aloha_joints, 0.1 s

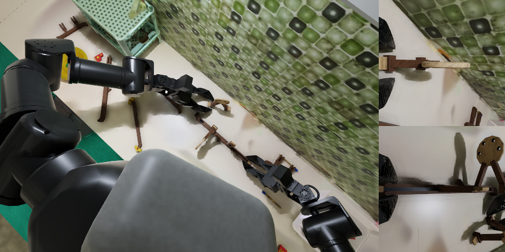R joints 119 -114 -74 -101 -34 -5 31, 308 -145 13, -1 71 -71, 100 0 -1, 16. L joints 158 119 114 -97 41 -6 -14, 389 119 13, 42 -75 -50, -87 -50 1, 40. Camera 160 37 851, 11 10 -99, 67 -74 0
[2.765, 2.080, 1.988, -1.691, 0.708, -0.104, -0.247, 0.43, 2.074, -1.988, -1.286, -1.762, -0.587, -0.091, 0.545, 0.17]

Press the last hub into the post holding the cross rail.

[2.764, 2.084, 1.986, -1.685, 0.704, -0.102, -0.247, 0.43, 2.074, -1.988, -1.286, -1.762, -0.587, -0.091, 0.545, 0.00]
